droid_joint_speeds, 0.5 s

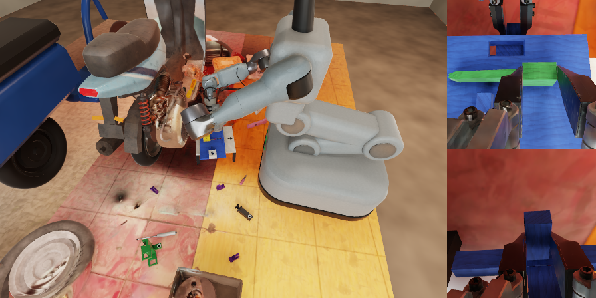R joints -38 60 -12 66 150 -5 71, 413 -164 63, -11 34 -93, -94 -33 -1, 18. L joints -3 -66 94 -91 -70 10 -12, 367 -107 139, 22 -61 -76, -94 -33 0, 25. Camera 63 880 1126, 16 -63 -76, -97 -25 0

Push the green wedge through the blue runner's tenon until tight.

[-0.02, 0.01, 0.05, 0.02, -0.03, 0.00, 0.03, 1.00, 0.00, 0.00, 0.00, 0.00, 0.00, 0.00, 0.00, 1.00]
